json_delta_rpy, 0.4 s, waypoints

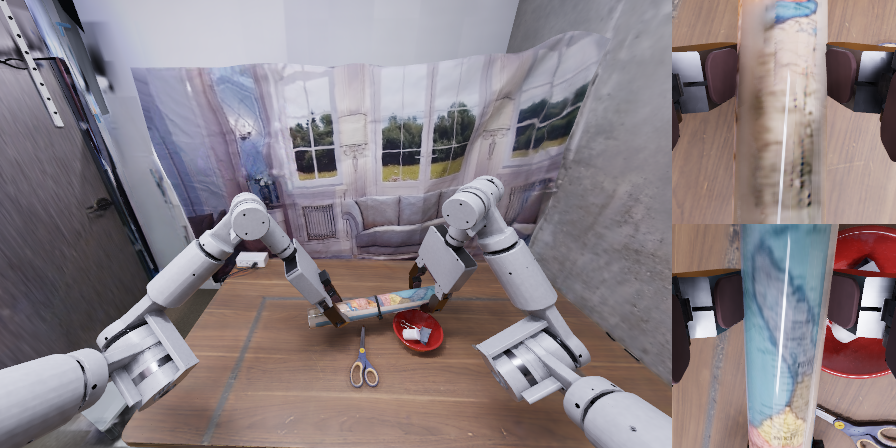R 626 -303 128, 27 5 -96, -94 -20 -28, 51. L 566 -30 127, 10 -49 -87, -98 -21 0, 51. Base. Camera 49 -3 717, 89 -2 -46, -2 -100 0

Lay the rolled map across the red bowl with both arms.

{"right": {"position": {"x": -22.1, "y": -91.9, "z": -13.9}, "rotation": {"roll": 0.3, "pitch": 0.0, "yaw": -3.6}, "grip": 0.49}, "left": {"position": {"x": -4.0, "y": -88.3, "z": -13.7}, "rotation": {"roll": 0.2, "pitch": 0.1, "yaw": -3.7}, "grip": 0.48}}
